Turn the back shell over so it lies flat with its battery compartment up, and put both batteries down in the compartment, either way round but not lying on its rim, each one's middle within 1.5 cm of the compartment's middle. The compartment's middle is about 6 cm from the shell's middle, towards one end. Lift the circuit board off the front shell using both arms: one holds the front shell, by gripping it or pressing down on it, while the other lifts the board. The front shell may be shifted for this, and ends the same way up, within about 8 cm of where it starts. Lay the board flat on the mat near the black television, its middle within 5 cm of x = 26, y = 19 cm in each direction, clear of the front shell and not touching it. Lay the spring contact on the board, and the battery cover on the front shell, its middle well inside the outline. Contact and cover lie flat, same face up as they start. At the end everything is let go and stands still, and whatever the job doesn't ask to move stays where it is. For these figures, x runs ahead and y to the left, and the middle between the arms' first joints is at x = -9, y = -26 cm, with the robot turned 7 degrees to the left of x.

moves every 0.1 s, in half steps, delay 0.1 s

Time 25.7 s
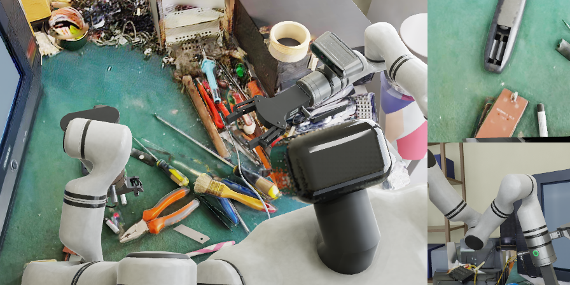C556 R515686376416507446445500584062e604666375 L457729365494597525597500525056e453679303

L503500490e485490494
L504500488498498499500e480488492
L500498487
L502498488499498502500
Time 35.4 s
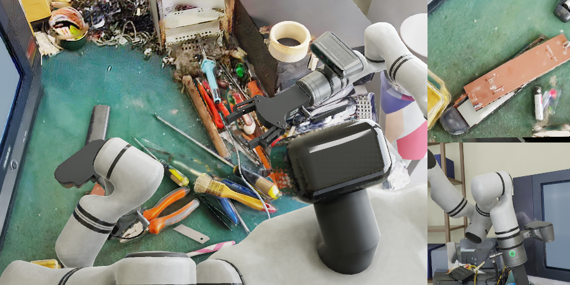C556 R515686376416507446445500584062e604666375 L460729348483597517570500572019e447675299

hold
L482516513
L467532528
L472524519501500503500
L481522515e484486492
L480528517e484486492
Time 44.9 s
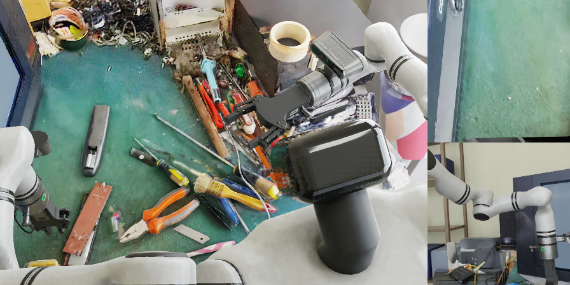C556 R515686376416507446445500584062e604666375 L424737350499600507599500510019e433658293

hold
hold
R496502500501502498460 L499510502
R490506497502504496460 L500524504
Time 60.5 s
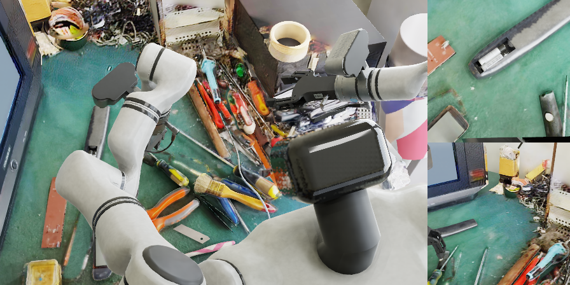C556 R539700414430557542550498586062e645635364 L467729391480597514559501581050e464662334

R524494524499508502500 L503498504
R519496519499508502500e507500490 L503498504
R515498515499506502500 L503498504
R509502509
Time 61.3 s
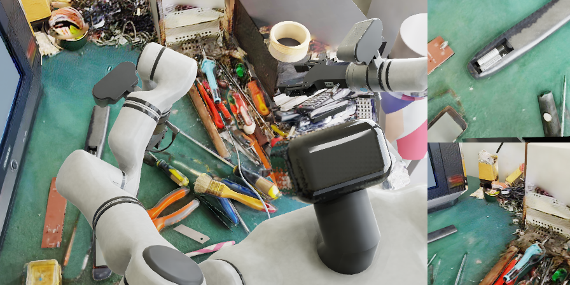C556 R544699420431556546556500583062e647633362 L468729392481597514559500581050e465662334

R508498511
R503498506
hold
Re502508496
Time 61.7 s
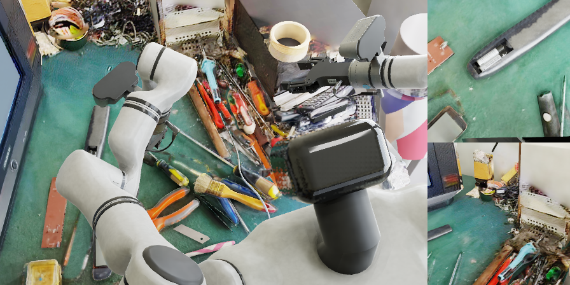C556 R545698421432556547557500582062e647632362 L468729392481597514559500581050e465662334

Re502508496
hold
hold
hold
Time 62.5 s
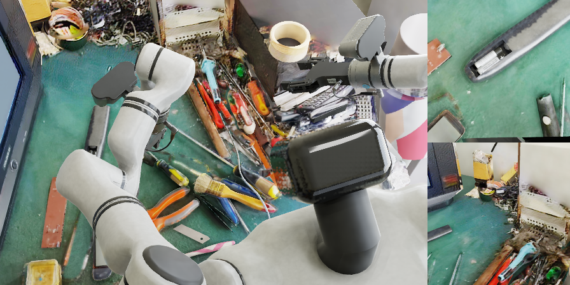C556 R545698422432556547557500582062e647632361 L465731394481597514561501579043e465661334

L447526536499508497500
L448528534499508497500
L469530524
L484532517501502498500
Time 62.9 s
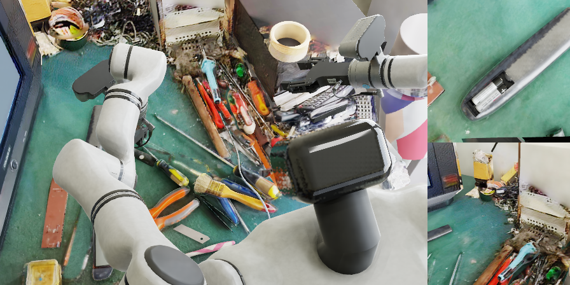C556 R545698422432556547557500582062e647632361 L455738400483598513565500576043e465657336

L498526508
L506518501
L515508488498492499500
L520504474498484499500
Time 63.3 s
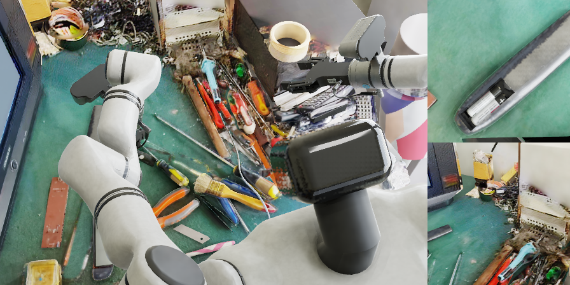C556 R545698422432556547557500582062e647632361 L456741400484598514563500577043e466658337

L522502466496480498500
L520504463496480498500
L518504471498484499500
L508504472496482498500
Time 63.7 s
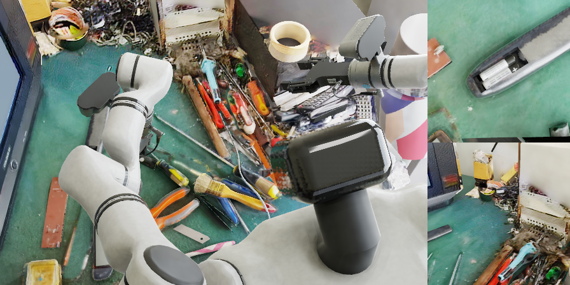C556 R545698422432556547557500582062e647632361 L461741394484598510551499586043e466661335

L500502475496480498500
L499502481498482499500
L499502488498490499500
L503502499
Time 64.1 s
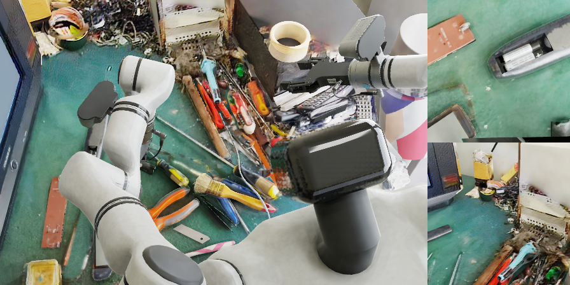C556 R545698422432556547557500582062e647632361 L461742391484598507541500591043e466662334

L505502507
L510500512
L508500506
L504502502
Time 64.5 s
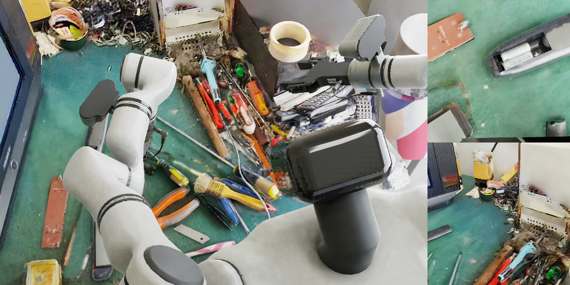C556 R545698422432556547557500582062e647632361 L461742392483598507540501591042e467661335

L503506499
L503506499
L503504499
L503504499
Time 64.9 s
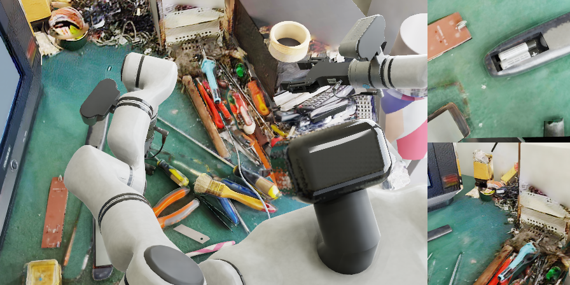C556 R545698422432556547557500582062e647632361 L461742392483598507540501591042e467662335

L503504499
L503504499
L501504498
L501504498
L503504499
L503504499
L503504499
L503504499
L501504498
L501504498
L497504485500502500471
L492506476500502500471
L488506476498500499482
L486502479498498499492
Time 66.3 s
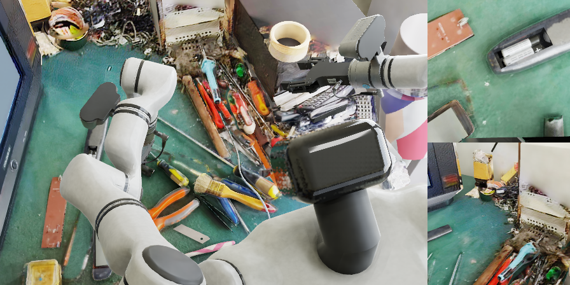C556 R545698422432556547557500582062e647632361 L461742390484598508542499591022e465664333

L486502475497498501492
L487502477497498501492
L490502481
L490502484
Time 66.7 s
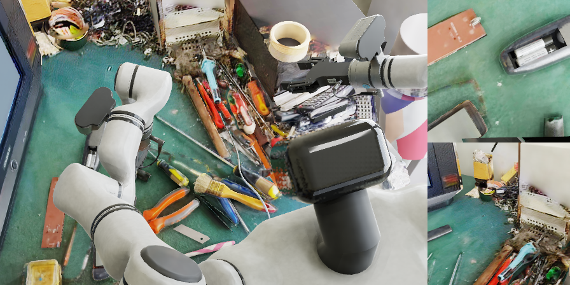C556 R545698422432556547557500582062e647632361 L460742387484598507541500591022e463665330

L492502489
L495502493
L497496494
L497490494
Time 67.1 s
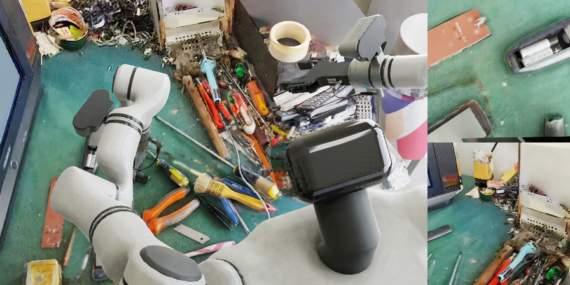C556 R545698422432556547557500582062e647632361 L459742386484599507541500591022e462666330

L495492497
L498496499
hold
hold
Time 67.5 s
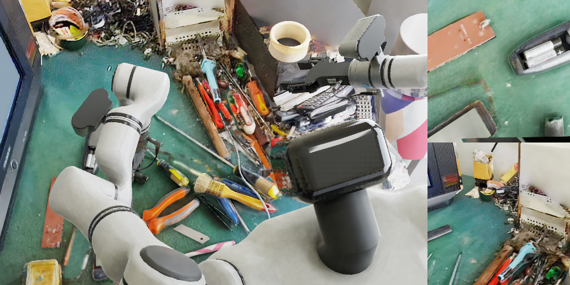C556 R545698422432556547557500582062e647632361 L459741386484598506541501591022e462665329

L499492497500506500490
L499486497500512500490
L491480486500522500490
L487476477500530500490
L476482456499532502490
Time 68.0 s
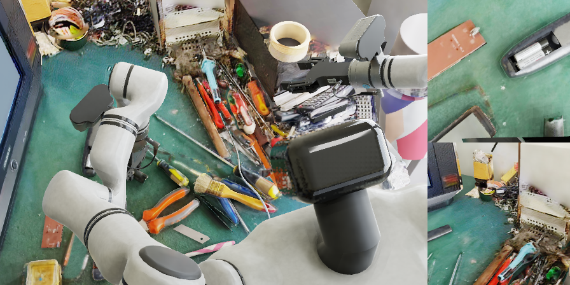C556 R545698422432556547557500582062e647632361 L459737384486598510555500584022e458666326

L470488441497536501490
L465498430497536501490
L462500430500534500490
L464506431497532501490
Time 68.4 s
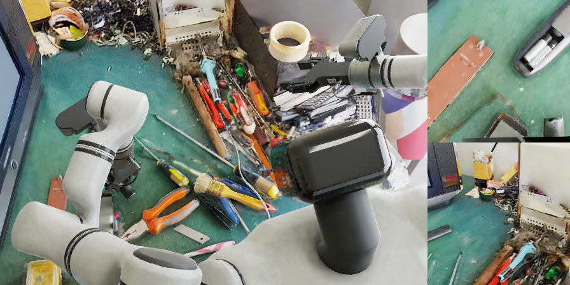C556 R545698422432556547557500582062e647632361 L454735372489598514576500565022e449668314

L466508439497528501490
L479508458500520500490
L483508464500518500490
L485508468500520500490
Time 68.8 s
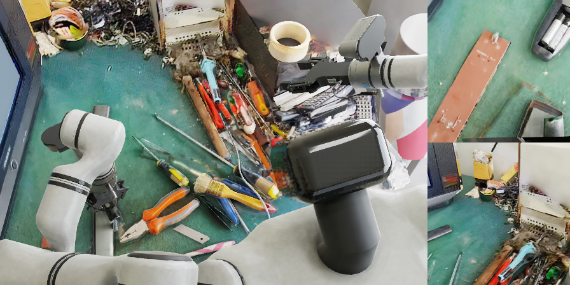C556 R545698422432556547557500582062e647632361 L449736363491598515587500550022e443669303

L484506471497516501490
L488506476497512501490
L493504483500510500490e498506478
L496508486500514500490
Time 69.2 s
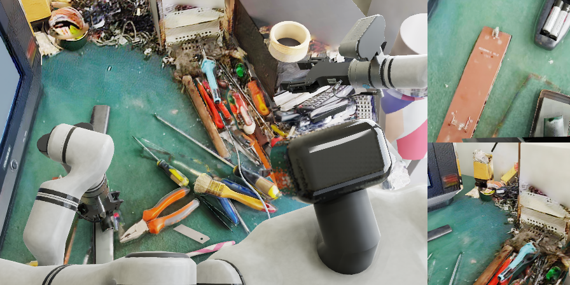C556 R545698422432556547557500582062e647632361 L447737358492599515591501541022e441669297

L497510489500518500490
L498512490500520500490
L496510491500514500490
L498508495500510500490
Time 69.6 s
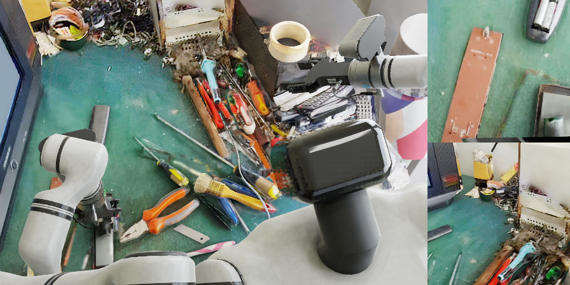C556 R545698422432556547557500582062e647632361 L446739357494598517596500529022e440669294

L499508497498510499490
L499506497498506499490
L497502496
hold
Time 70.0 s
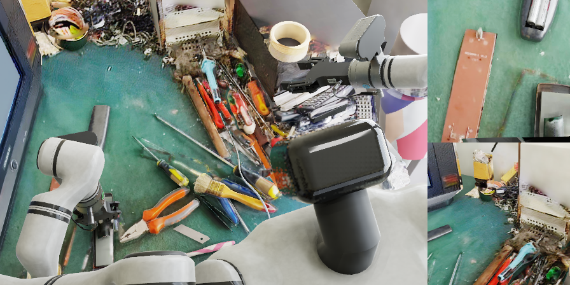C556 R545698422432556547557500582062e647632361 L446740357495598517597500525022e440669293

hold
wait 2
L501500498500502500514
L501498498500502500507
L504486497
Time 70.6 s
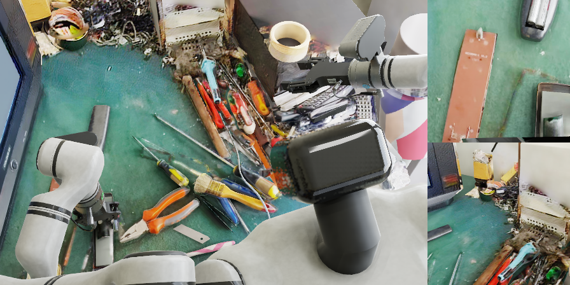C556 R545698422432556547557500582062e647632361 L446740357495598517597501524030e440669293

L507476495498502499500
L523468483495512502500
L543466470490520502500
L556478462487526500500
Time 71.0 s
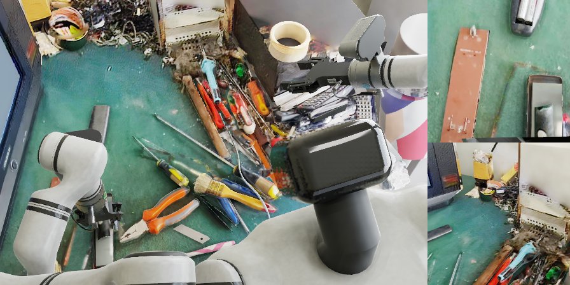C556 R545698422432556547557500582062e647632361 L453734351497599511599502514028e439667295

L554490461487526500500
L544494467489522499500
L548494469489522499500
L554494463488524501500
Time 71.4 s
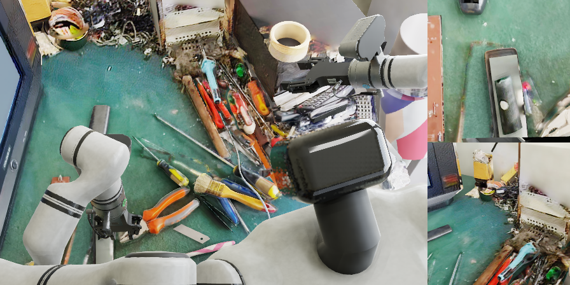C556 R545698422432556547557500582062e647632361 L462733343498600502600502497028e439666299

L551494468489522499500
L541494474492518498500e498486521
L536496478494516499500e493480521
L527494483496514500500
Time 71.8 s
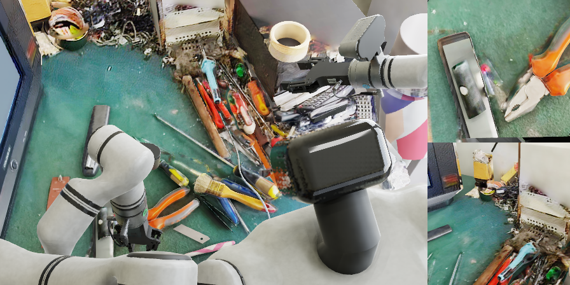C556 R545698422432556547557500582062e647632361 L471732337498600496599501485028e440666303

L522494489496510500500
L517496489496508500500
L518498491497508501500e493480517
L512500495e487474511
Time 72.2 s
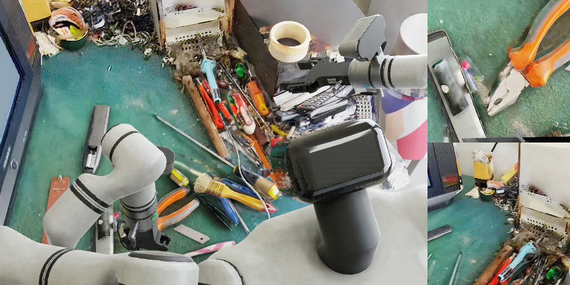C556 R545698422432556547557500582062e647632361 L474732334498600493598501480028e440664306

L504496500500504500500
L506496497498504499500
L513498493498506499500
L513498493498506499500
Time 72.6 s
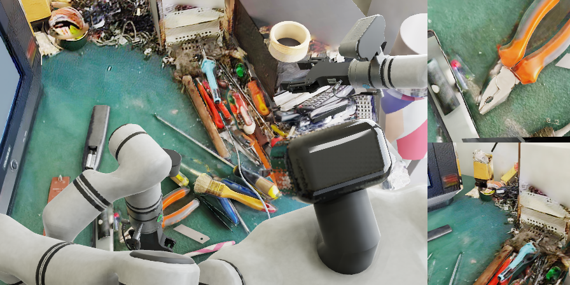C556 R545698422432556547557500582062e647632361 L475732333498600492597500477028e439661307

L512498495e495482513
L505498498e493482510
L498498504
hold
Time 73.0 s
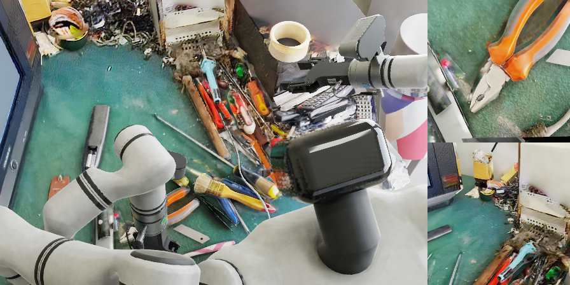C556 R545698422432556547557500582062e647632361 L477732332498600491597500475028e439660308

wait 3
L503512515504504500500
L507526526510506498500
L510534523509506496500
L508532515506504497500
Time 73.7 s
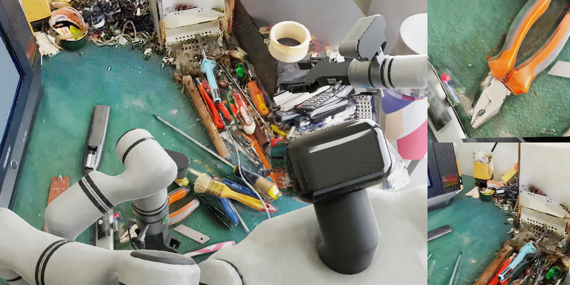C556 R545698422432556547557500582062e647632361 L478736337499600497596500471028e439661308

L505526512
L504520509503500499500
L504516509503502499500
L505510503
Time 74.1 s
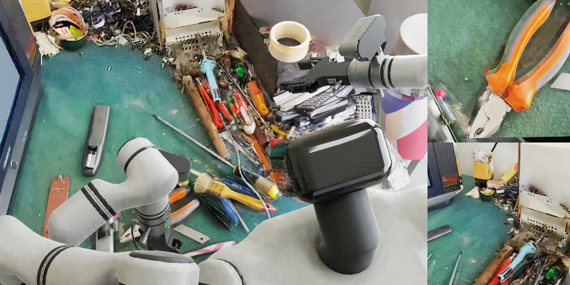C556 R545698422432556547557500582062e647632361 L478740339499600500595500470028e440663306

L502510501
L501512498
L501510498
L502508496
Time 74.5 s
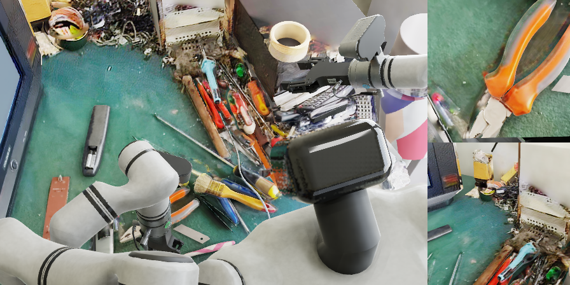C556 R545698422432556547557500582062e647632361 L478742339500600500595500470028e440664305

L499506493
L500506491
L499506493
L499504497
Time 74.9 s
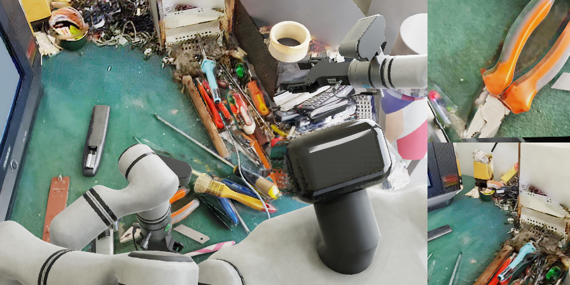C556 R545698422432556547557500582062e647632361 L479742338500600500595500470027e440665304

L499502497
L499502497
L499504497
L499504497
L499502497
L499502497
L499502497
L499502497
L499502497
L499504497
L499504497
L497502496
L498502495500500500487
L498502495500500500487
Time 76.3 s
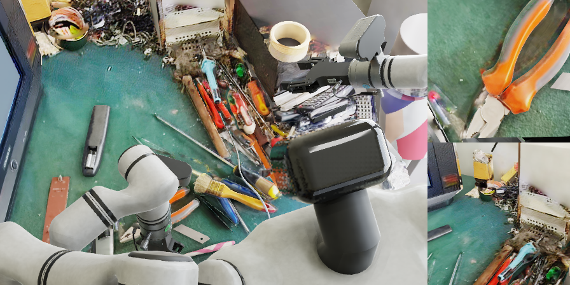C556 R545698422432556547557500582062e647632361 L479743338500600500595500470023e440665304

L497502496500498500492
L498502499500500500495
L500492500500500500495
L500484500500500500495
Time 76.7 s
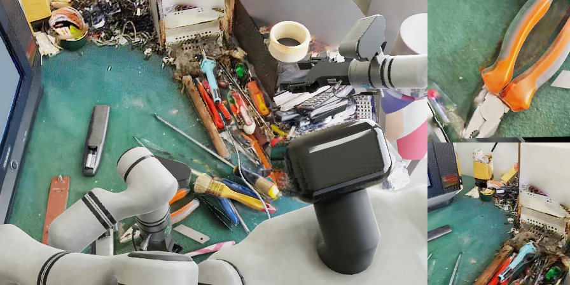C556 R545698422432556547557500582062e647632361 L478742338500600500595500470020e439664304

L491466509500500500505
L479454514
L458460521
L441470521
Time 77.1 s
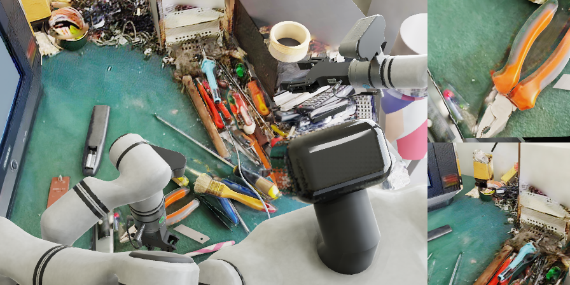C556 R545698422432556547557500582062e647632361 L475735341501600500595500469020e437660305

L446478517
L445486519
L439492522
L432492526
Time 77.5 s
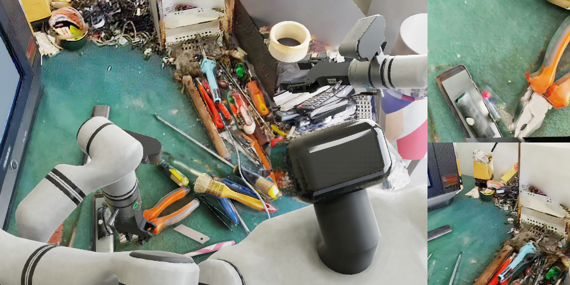C556 R545698422432556547557500582062e647632361 L462732345500600500595500469020e434654303

L435498525
L434504526
L439506527e500500500
L439506527e502500505
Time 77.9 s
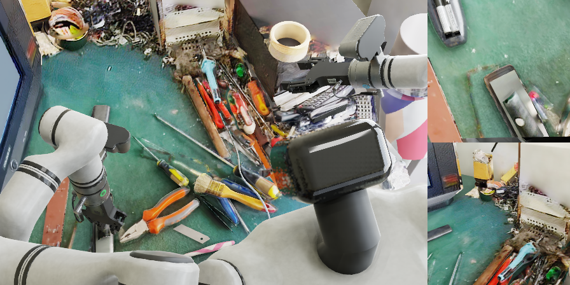C556 R545698422432556547557500582062e647632361 L448732351500600500595500469020e432651302

L439510527
L442508528
L441506530
L439508529
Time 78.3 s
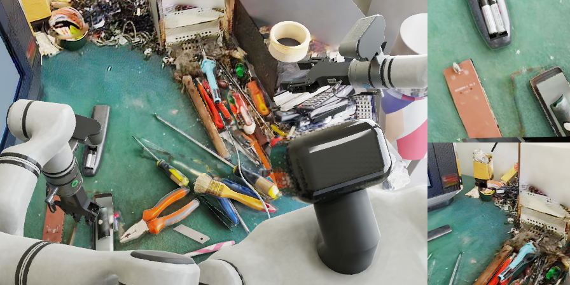C556 R545698422432556547557500582062e647632361 L435734356500600500595500469020e433651304

L444508529
L469504520
L478508516
L476512515
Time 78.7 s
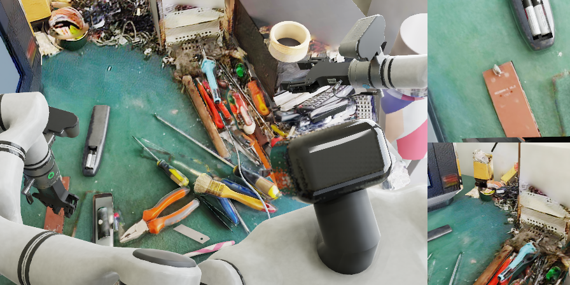C556 R545698422432556547557500582062e647632361 L426735360500600500595500470020e434649308

L475512514
L482510513
L492506507
L497510505
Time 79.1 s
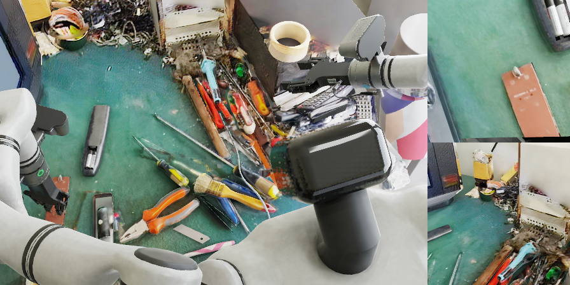C556 R545698422432556547557500582062e647632361 L421737362500600500595500470020e435649312

L499516502
L500516500
L499516502
L497512501
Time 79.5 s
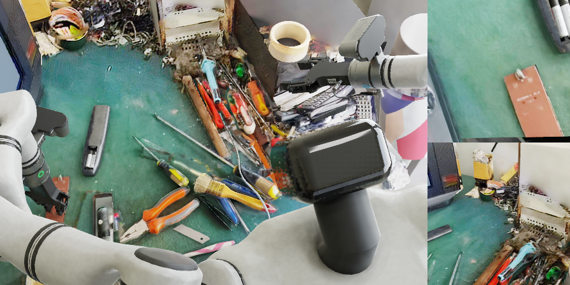C556 R545698422432556547557500582062e647632361 L421740363500600500595500470020e436650313

L502512501
L502512501
L503510499
L503504499
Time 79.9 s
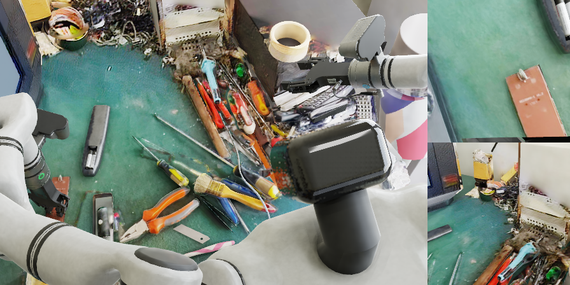C556 R545698422432556547557500582062e647632361 L421741363500600500595500470020e437651313

hold
hold
L501498498500500500514
L501496498500500500513
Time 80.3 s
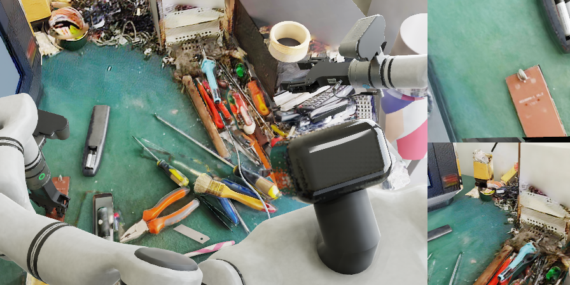C556 R545698422432556547557500582062e647632361 L421741363500600500595500470027e436650313

L502484496500500500509
L503470495
L515446481504500497500
L526428464506500497500
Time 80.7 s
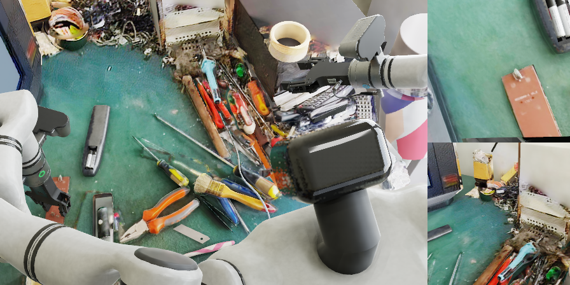C556 R545698422432556547557500582062e647632361 L424733361501600502595500469032e433648306

L528424447508498497500
L533428438510498498500
L534430434510500498500
L533432436510500498500
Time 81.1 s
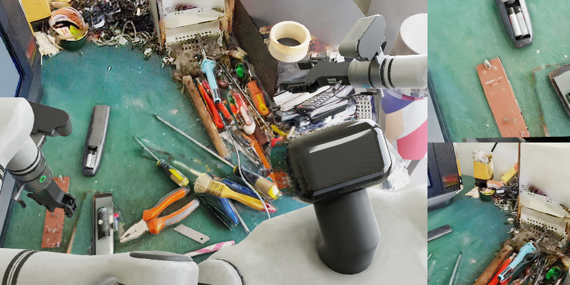C556 R545698422432556547557500582062e647632361 L432720352503599510595500470032e428644293

L522450453505500498500
L513470466503500499500e498494465
L506486485e499504484
L502498492
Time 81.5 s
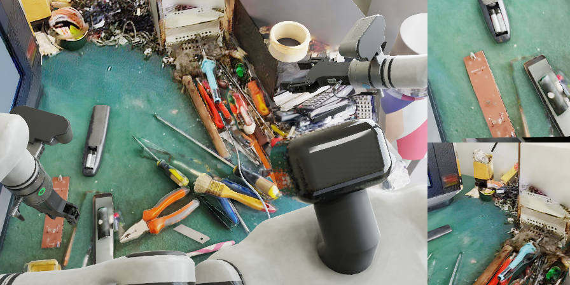C556 R545698422432556547557500582062e647632361 L435712345504599514595501470032e427641284

hold
hold
hold
hold
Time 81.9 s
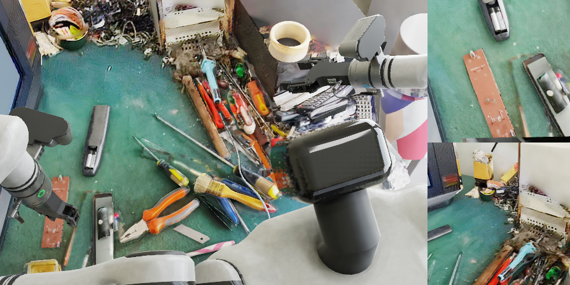C556 R545698422432556547557500582062e647632361 L435712345504599513595501470032e427641283

hold
hold
hold
hold
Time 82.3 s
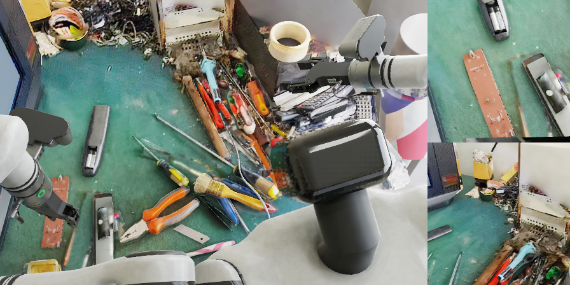C556 R545698422432556547557500582062e647632361 L435712345504599513595500470032e427641283

hold
hold
hold
hold
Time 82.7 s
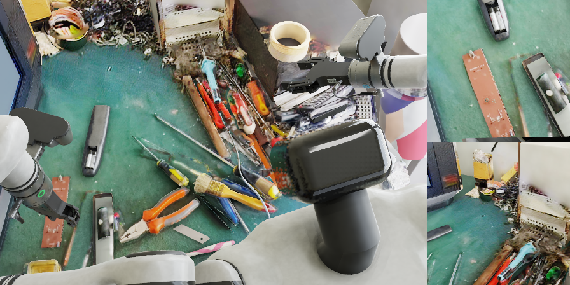C556 R545698422432556547557500582062e647632361 L435712345504599513595500470032e427641283

done
